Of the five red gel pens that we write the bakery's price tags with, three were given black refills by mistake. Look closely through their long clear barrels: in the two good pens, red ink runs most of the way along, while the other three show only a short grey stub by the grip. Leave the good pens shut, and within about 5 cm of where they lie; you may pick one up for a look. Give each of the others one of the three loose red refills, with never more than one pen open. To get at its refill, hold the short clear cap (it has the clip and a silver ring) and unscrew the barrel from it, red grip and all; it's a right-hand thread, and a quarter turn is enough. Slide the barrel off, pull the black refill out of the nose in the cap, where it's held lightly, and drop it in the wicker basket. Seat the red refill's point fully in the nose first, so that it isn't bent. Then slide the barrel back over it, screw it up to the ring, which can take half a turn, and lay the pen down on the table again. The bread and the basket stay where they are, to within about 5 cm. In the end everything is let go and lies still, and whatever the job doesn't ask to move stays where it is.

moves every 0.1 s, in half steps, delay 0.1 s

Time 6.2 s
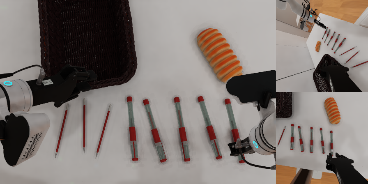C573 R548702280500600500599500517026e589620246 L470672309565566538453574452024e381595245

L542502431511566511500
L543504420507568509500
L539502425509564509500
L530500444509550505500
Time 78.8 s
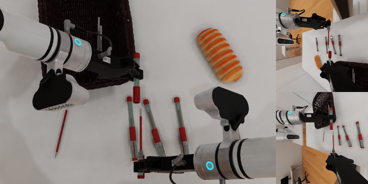C573 R493680269429570501570571500014e593623235 L493679314568574501426568500012e411606269

L504504496
hold
hold
hold
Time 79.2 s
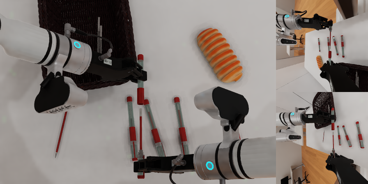C573 R493680269429570501570571500014e593623235 L494680314571571501429571499012e411608268

L499500494
L499500490
L497502488
L497502488
L497502488
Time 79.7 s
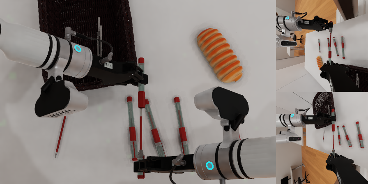C573 R493680269429570501570571500014e593623235 L495680312571570501430571498012e409609267

L497500488
L497500492
L496500498
L496502500
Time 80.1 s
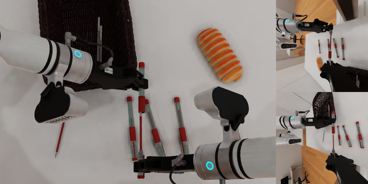C573 R493680269429570501570571500014e593623235 L495680310571570501430571499012e407609266

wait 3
L497500492
L498500484
L498500464
L498500450
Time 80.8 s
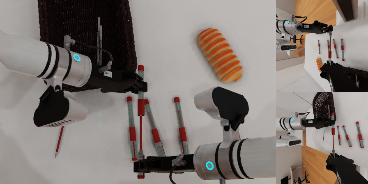C573 R493680269429570501570571500013e593623235 L495680307571571501429571498012e405609264

L499500438
L499500438
L498500448
L498500462
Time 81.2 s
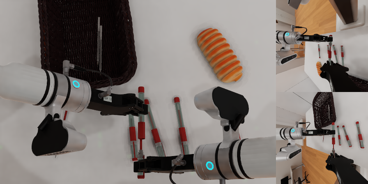C573 R493680269429570501570571500013e593623235 L495680295571571501429571498012e399609259

L499500472
R500500500500500498490 L499500476
R500500500499500492490 L498500486501500506490
R500500502501498488490 L499500492499500512490
